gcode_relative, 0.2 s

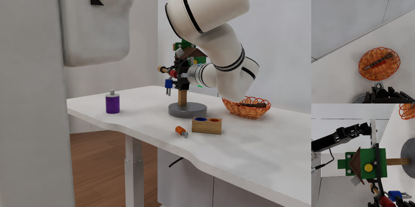R 300 -37 160, 43 90 -12, -5 -11 -99, 41. L 485 -61 201, 31 -18 -93, -55 -84 -2, 31. Camera -362 -607 282, 69 68 -24, 70 -71 0

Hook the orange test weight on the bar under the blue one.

T1 G91 G1 X-11.2 Y-24.1 Z3.5 A0.0 B0.0 C0.0 S41.9
T2 G91 G1 X-3.7 Y1.5 Z9.1 A0.0 B0.0 C0.0 S30.2
